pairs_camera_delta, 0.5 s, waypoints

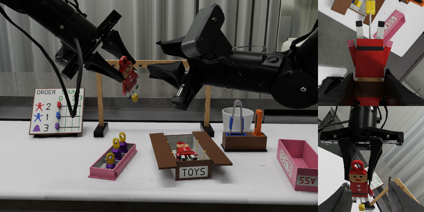R 2 -77 494, -85 -18 50, 42 -81 41, 41. L -65 -68 540, 77 59 23, 49 -78 38, 30. Camera 323, 0 -97 -25

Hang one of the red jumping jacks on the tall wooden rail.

R: position x=-5 y=+1 z=+1 rotation rx=-0.8 ry=-0.8 rz=+0.7 grip=-1 | L: position x=+10 y=-7 z=+6 rotation rx=-2.7 ry=-0.9 rz=-5.0 grip=-11
